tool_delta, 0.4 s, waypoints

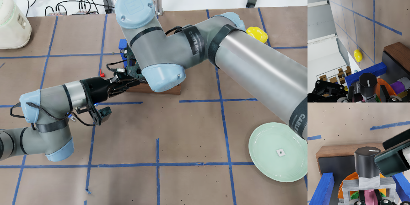R -49 609 428, 1 96 28, -100 -2 9, 16. L -79 604 364, 83 34 44, -41 91 6, 42. Camera 802, -5 91 42, 100 5 0

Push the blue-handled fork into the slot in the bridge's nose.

R500500500500500500488 L464487392472498483499
